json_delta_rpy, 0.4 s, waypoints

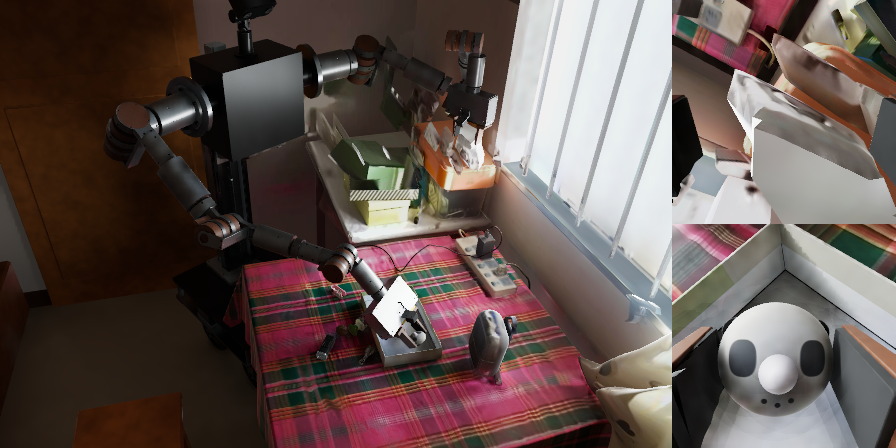R 747 -81 36, 64 27 -72, 26 -96 -13, 45. L 478 427 344, 0 2 -100, -100 -3 0, 72. Camera 1400 -949 1117, -61 55 -56, 67 74 0

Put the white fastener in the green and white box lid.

{"right": {"position": {"x": -0.1, "y": 0.3, "z": -3.8}, "rotation": {"roll": 0.5, "pitch": 0.6, "yaw": -0.4}, "grip": 0.83}, "left": {"position": {"x": 0.0, "y": -0.1, "z": 0.0}}}
